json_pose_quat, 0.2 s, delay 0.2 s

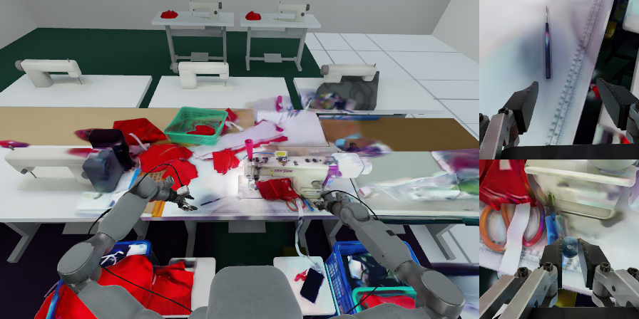R 628 -413 58, 64 15 -75, 23 -97 0, 19. L 614 225 76, 23 -57 -79, -93 -37 0, 60. Camera -61 33 1108, 69 -3 -72, -2 -100 2
{"right": {"position": [0.628, -0.413, 0.058], "rotation": [0.042, -0.929, -0.109, -0.352], "gripper": 0.019}, "left": {"position": [0.614, 0.225, 0.076], "rotation": [0.182, 0.782, -0.532, 0.268], "gripper": 0.060}}

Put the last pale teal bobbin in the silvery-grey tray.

{"right": {"position": [0.623, -0.532, 0.060], "rotation": [0.028, -0.931, -0.071, -0.356], "gripper": 0.013}}
